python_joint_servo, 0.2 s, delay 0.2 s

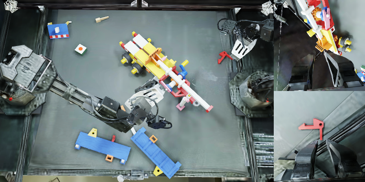R joints -75 -22 64 7 43 -40, 171 -405 35, 7 10 -99, 78 -62 0, 18. L joints -23 29 -7 65 76 14, -8 -51 166, 79 -40 -47, -11 66 -74, 20. Camera -362 5 993, 35 0 -93, 1 -100 0
right.servo_j([-1.306, -0.386, 1.114, 0.115, 0.747, -0.699])
right.gripper.move(0.018)
left.servo_j([-0.400, 0.509, -0.126, 1.135, 1.334, 0.237])
left.gripper.move(0.020)

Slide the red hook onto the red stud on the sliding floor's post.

right.servo_j([-1.297, -0.336, 1.132, 0.119, 0.678, -0.700])
right.gripper.move(0.019)
